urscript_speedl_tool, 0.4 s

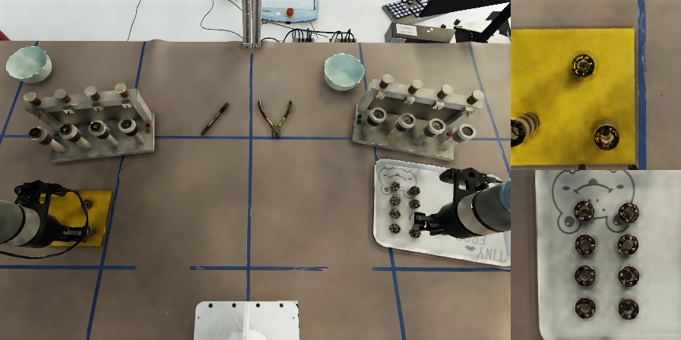R 418 693 107, 0 100 0, 98 0 -19, 39. L -463 733 92, 0 100 0, 100 0 -2, 39. Camera 802, 0 93 35, 100 0 0

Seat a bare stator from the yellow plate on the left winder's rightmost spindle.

speedl(in_tool([0.000, 0.000, 0.000, 0.00, 0.00, 0.00]), a=5) # right
rq_move(141) # right
speedl(in_tool([0.038, 0.002, 0.049, 0.00, 0.00, 0.00]), a=5) # left
rq_move(139) # left
